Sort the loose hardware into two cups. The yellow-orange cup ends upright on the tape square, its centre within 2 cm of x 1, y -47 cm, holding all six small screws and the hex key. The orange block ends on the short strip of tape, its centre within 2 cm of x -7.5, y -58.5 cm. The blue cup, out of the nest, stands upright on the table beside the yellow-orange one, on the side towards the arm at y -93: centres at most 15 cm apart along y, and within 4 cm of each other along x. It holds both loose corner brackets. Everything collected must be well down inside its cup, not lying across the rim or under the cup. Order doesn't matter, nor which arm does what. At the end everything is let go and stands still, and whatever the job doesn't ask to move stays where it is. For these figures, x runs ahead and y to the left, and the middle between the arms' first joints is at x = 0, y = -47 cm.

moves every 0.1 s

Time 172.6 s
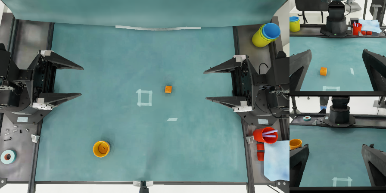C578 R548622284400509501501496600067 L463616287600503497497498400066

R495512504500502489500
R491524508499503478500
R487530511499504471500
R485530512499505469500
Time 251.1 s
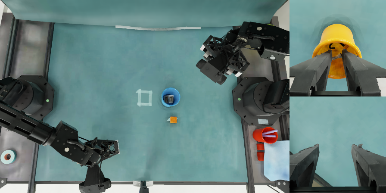C578 R570658311501600499426502567040 L465681240500600500401500486012

L496505505
L495505504
L496505504
L497503503
L497503503
L497503503
L498503504501500501514
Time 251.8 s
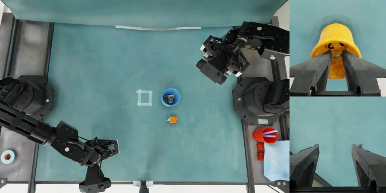C578 R570658311501600499426502567040 L465681241499600501401500486013

L499503503501500501506
L499503503
L498502503
L499488502500496501506
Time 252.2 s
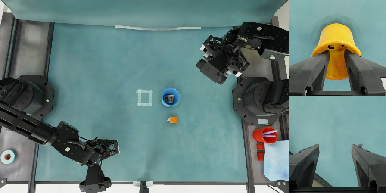C578 R570658311501600499426502567040 L465681241499600501401499486019

L499474503500491501506
L484464504500486501510
L469458505500484500507
L448474509501486501500
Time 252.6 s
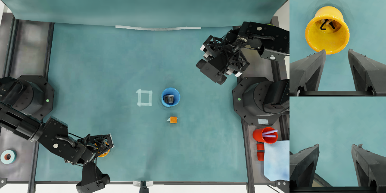C578 R570658311501600499426502567040 L459671244497600502405498468028

L432491509501489502500
L425503510501492502500
L425506511501493501500
L425507512502496501500
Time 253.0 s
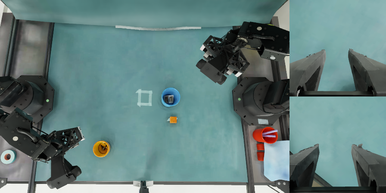C578 R570658311501600499426502567040 L434671248495600503410497457029

L426507513
L425508513502505501500
L425509515503509501500
L425510516504517501500
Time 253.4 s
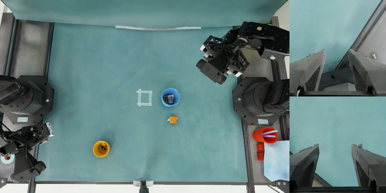C578 R570658311501600499426502567040 L408672252496600505408498461029

L426510516505524501500
L430511516505529500500
L434511517505532499500
L445520515504528499500
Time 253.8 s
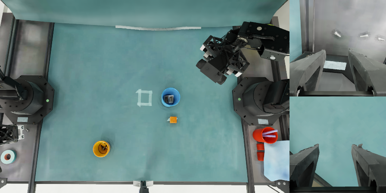C578 R570658311501600499426502567040 L384675257499600509400499494029

L455529514503523499500
L474535511503511499500
L487536508503503498500
L496525506503499498500
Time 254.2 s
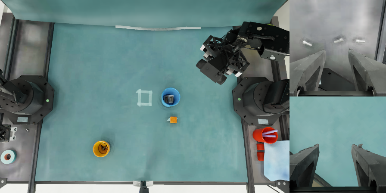C578 R570658311501600499426502567040 L374684259500600509400500508029

L500513506
L501506506
L501505506
L502504507
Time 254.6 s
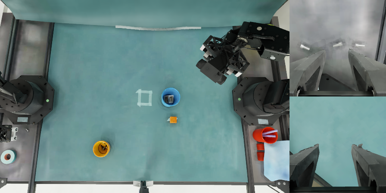C578 R570658311501600499426502567040 L374687258501600509400500507029

L502504507
L502504507
L502504507
L502504506
L502510507
L501516507
L501518508
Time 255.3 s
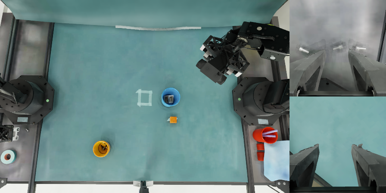C578 R570658311501600499426502567040 L374689258501600509400500507029

L502518509
L502515509
L502513509
L502510508
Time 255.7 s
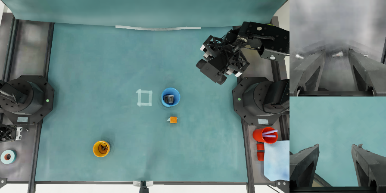C578 R570658311501600499426502567040 L374693259501600509400500507029

L502507508
L502505508502501499471
L502504508502501499471
L502504508503501499483
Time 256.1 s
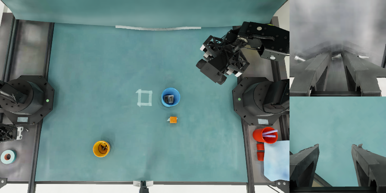C578 R570658311501600499426502567040 L374694259501600509400500507012

L502503507503501499488
L502503508503500499488
L502503507502501499488
L502490504502505499490
L502476501502508500490
L506455498501511501490
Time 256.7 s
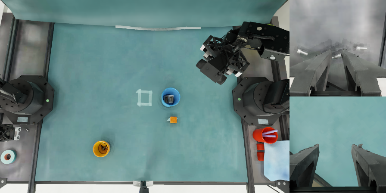C578 R570658311501600499426502567040 L374688259500599510401499513012

L511441497500511501490
L533448495499495501490
L551461493499480501490
L566479491499469500490
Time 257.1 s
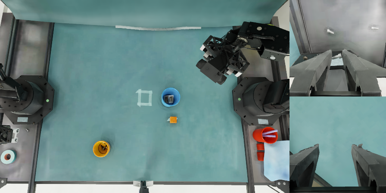C578 R570658311501600499426502567040 L386672256497600507400497505012

L571490489499467500490
L573496488499473500490
L575498488499478500490
L576499488499487499490
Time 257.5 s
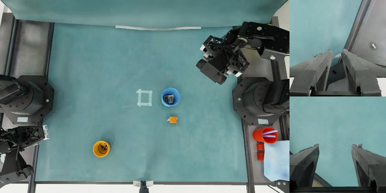C578 R570658311501600499426502567040 L412670251495600504404497474012

L576499487499492499490
L576500487499498499490
L576500487499502499490
L577499487499506499490
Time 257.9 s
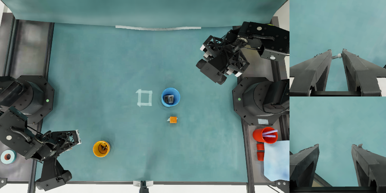C578 R570658311501600499426502567040 L438669246497600502404497473012

L576499487500508499490
L567503489500509499490
L557507491500509499490
L537516494500506499490
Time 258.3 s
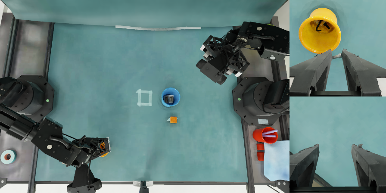C578 R570658311501600499426502567040 L459671242498600502401498483012

L523524496
L510528497
L505528498
L501518501
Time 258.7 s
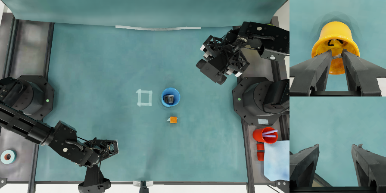C578 R570658311501600499426502567040 L465680240499600501401499485012

L498510502
L498504502
L498504503
L498503503
L497503503
L497503502
L497503503
L498503503500500501514
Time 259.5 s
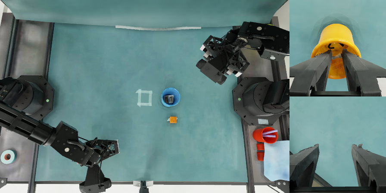C578 R570658311501600499426502567040 L465681240500600501401500485013

L499504504500500501505
L499503503
L497502502
L497489502501496502506
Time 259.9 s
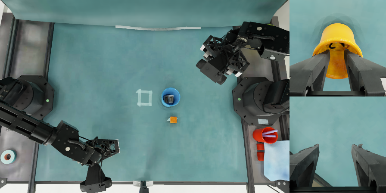C578 R570658311501600499426502567040 L465681241500600501401500485018

L497475502502493503506
L482465504502490502510
L468459506502489501507
L447475509503490501500
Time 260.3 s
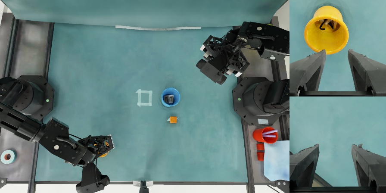C578 R570658311501600499426502567040 L458671244496600504404497471028

L432492511504493502500
L426503513504496503500
L425506514504497502500
L426508515505500501500
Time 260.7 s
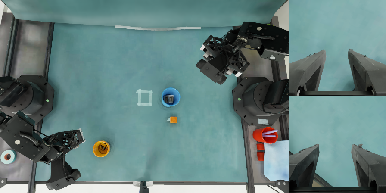C578 R570658311501600499426502567040 L434671248493599508407496464028

L425509515505504501500
L426509516506510501500
L426510518507514501500
L428511518507521500500
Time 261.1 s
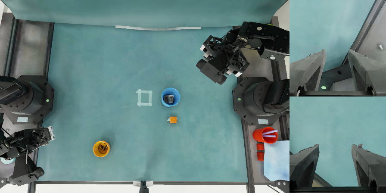C578 R570658311501600499426502567040 L408673253495599514403499475028

L430511518506528499500
L441520517506527498500
L453529516505524498500
L472535512504512499500
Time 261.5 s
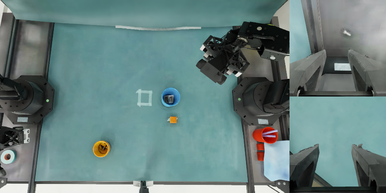C578 R570658311501600499426502567040 L390678257502598518400501502028

L485536509503503499500
L495525507503499499500
L498513506
L500506507
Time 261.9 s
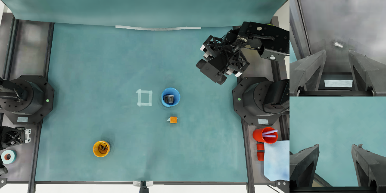C578 R570658311501600499426502567040 L386687258503598519400502505028

L500504508503500500500
L500503508503500500500
L500503507
L500503507
L500503507
L500503506
L500503507
L499509508
L498515509
L498518510503501499500
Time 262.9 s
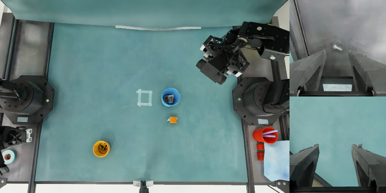C578 R570658311501600499426502567040 L386689258502598519400502505028

L499518511503501499500
L500515511503501500500
L500511510
L501508510503500500500
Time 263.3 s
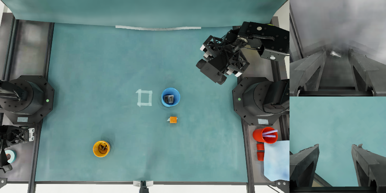C578 R570658311501600499426502567040 L386693259503598518400502505028

L501506509503500499500
L501505509503500499471
L501504508503500499471
L500504508503500500484
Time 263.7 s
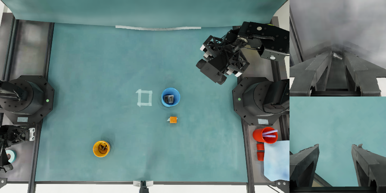C578 R570658311501600499426502567040 L386694259503598518400502505012

L500504509504501500489
L500503508503500500489
L501503508503501499489
L501489504503505500490
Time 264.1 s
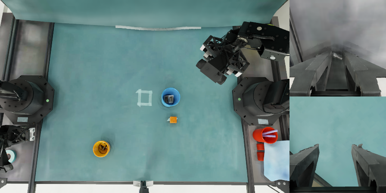C578 R570658311501600499426502567040 L386693260503598519400502505012

L500475500502508501490
L505454496499509503490
L510440495498508503490
L533448494497492503490
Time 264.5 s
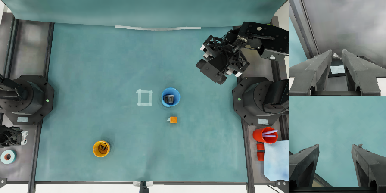C578 R570658311501600499426502567040 L388678258501599517401498515012

L552461492497477503490
L568479489497471502490
L573490488496474501490
L575497487496482500490
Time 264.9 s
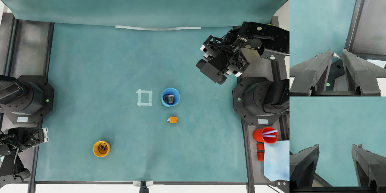C578 R570658311501600499426502567040 L411670253494599510401496485012

L576499486496489499490
L576499485497495499490
L576499485497499499490
L577499484497503498490
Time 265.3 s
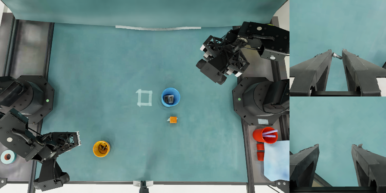C578 R570658311501600499426502567040 L438669247495600505402496480012

L577499485497506497490
L569503487497508497490
L560506488497508497490
L540516492498504499490
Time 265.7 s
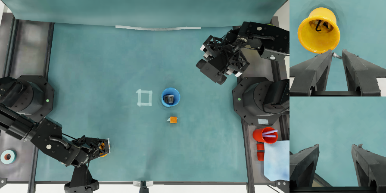C578 R570658311501600499426502567040 L460671242498600502401498490012

L523524495
L510528497
L504529498
L501519500
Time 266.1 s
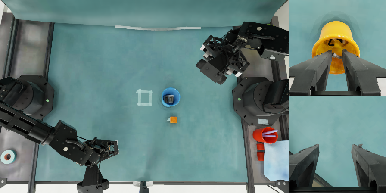C578 R570658311501600499426502567040 L465679241499600501401499490012

L498511502
L497505502
L497504502
L497504502
L497503502
L497502502
L497502502
L497503503501500501514
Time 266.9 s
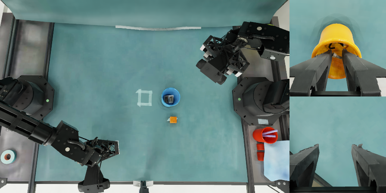C578 R570658311501600499426502567040 L465681240499600501400499490013

L498503503501500501506
L498503503
L498503503
L498487502500495501500
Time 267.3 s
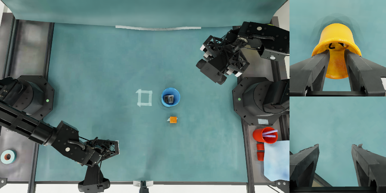C578 R570658311501600499426502567040 L465681241499600501401499490018

L497473502500490501500
L480464504500484500504
L464460506499482498500
L441476509499484498500
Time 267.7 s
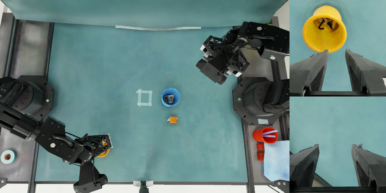C578 R570658311501600499426502567040 L457671244498600501405499469021

L427493510500487500500
L422504511500490500500
L421507512500491500500
L421508513500496500500
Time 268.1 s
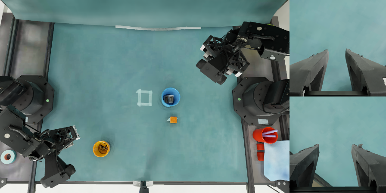C578 R570658311501600499426502567040 L431671248499600501410500456021

L421509514
L421510515501506501500
L421510516501512501500
L423511517502521501500
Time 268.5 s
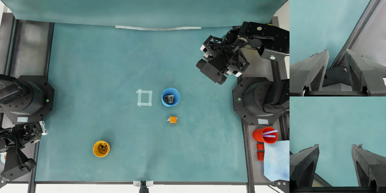C578 R570658311501600499426502567040 L404672253500600500407500462021

L423511518502528501500
L426511518502533501500
L429511518503535500500
L440520516503529499500
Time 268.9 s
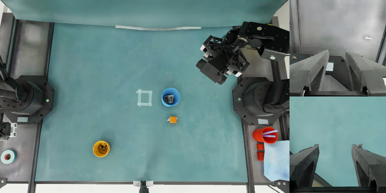C578 R570658311501600499426502567040 L377675258499600499400499499021

L449529514502523499500
L470536510502511499500
L485538507502503499500
L497527506
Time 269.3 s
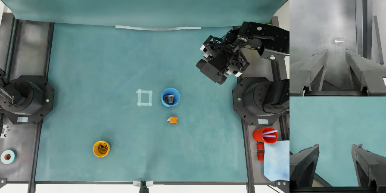C578 R570658311501600499426502567040 L366684260498600500401498513021

L500514505
L502507506502501498500
L503505506502501498500
L503504506502501498500
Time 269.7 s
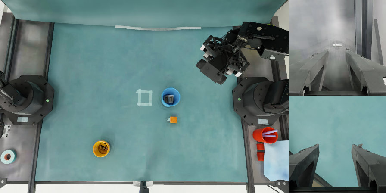C578 R570658311501600499426502567040 L366687260498600500401498512021

L503504506502501498500
L503504506502501498500
L503504505502501498500
L503510504502501498500
L503516503502501498500
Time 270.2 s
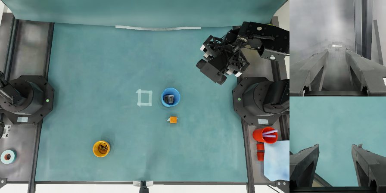C578 R570658311501600499426502567041 L365688260498600500401498512021

L503519505503501498500
L504519507503501498500
L504516507502500498500
L504513506
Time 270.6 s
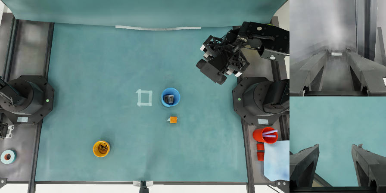C578 R570658311501600499426502567041 L365693260498600500401498512021

L504510506
L504508506503501498500
L504506507503501498479
L504505507502501498479
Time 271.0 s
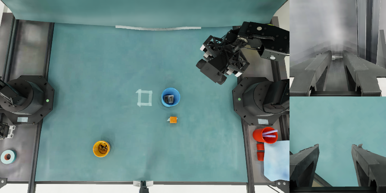C578 R570658311501600499426502567041 L365694260499600500401499512013

L504504507502501498488
L504504506502501498488
L504504506502501499488
L504490504502502499490
L503475502502503498490
L509454500
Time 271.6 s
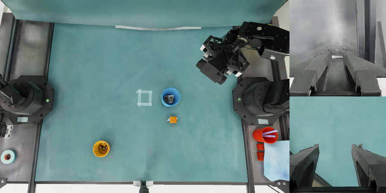C578 R570658311501600499426502567041 L366688260499600501401499515013

L514439497
L532449495501488499490
L547464493501475499490
L554482492501466499490
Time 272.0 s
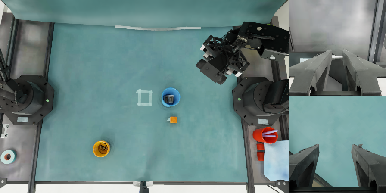C578 R570658311501600499426502567041 L375673258499600501400499503013

L554491492501465500490
L555496492501465500490
L556498491501465500490
L563499489501466500490
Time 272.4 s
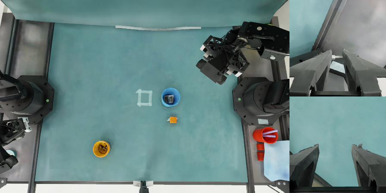C578 R570658311501600499426502567041 L394670255499600500409499459013

L569499488502468500490
L575498487501473500490
L578499488501478500490
L579500488501484500490
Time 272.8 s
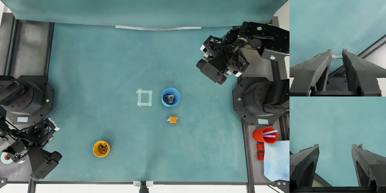C578 R570658311501600499426502567041 L423670249498600500430499429013

L579499487501488500490
L578499487501493500490
L578499487500496500490
L570503489500499500490
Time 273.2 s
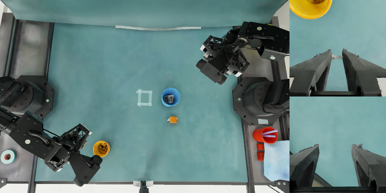C578 R570658311501600499426502567041 L450670244498600500436499423012

L562506490
L541516493
L523524496
L511528498
